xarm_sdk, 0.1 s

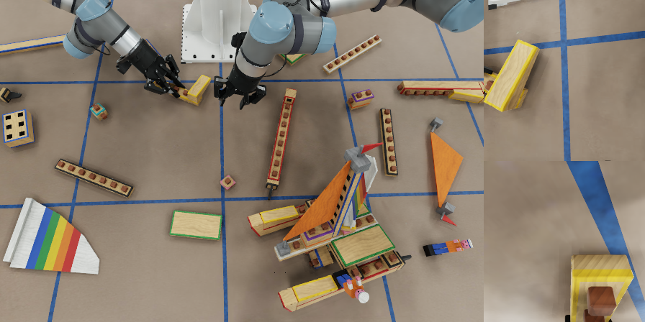R 250 -137 19, 32 63 -71, -89 45 0, 31. L 348 24 84, -5 -24 -97, 6 97 -24, 53. Camera 851 -9 816, -41 6 -91, 5 100 5
right.set_servo_cartesian([250.1, -137.1, 18.6, -179.8, 44.8, -116.5])
right.set_gripper_position(304)
left.set_servo_cartesian([347.8, 23.7, 84.4, -165.9, -2.0, 176.1])
left.set_gripper_position(515)

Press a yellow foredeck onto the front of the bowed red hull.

right.set_gripper_position(3)
left.set_servo_cartesian([305.6, -62.9, 86.6, -177.3, -10.7, 159.1])
left.set_gripper_position(521)
